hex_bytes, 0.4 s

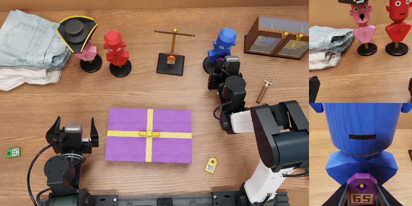R 230 810 425, -2 30 95, 100 1 2, 27. L -230 741 202, -5 22 98, 99 16 1, 91. Camera 899, 0 94 33, 100 0 0

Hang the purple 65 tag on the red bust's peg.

8057F37267FF7E87FEC308626547B78DA534690000
